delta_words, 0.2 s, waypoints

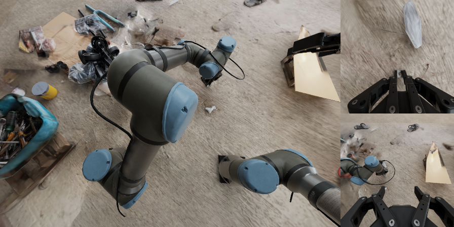R 396 312 291, 3 88 48, 100 0 -5, 88. L 233 735 450, 0 100 0, 95 0 30, 20. Camera 749, -2 95 31, 100 3 0

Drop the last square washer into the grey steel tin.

R right 6 down 6 away 5 tipnear 1 tipright 2 close 40 L left 1 up 10 tipaway 0 close 20
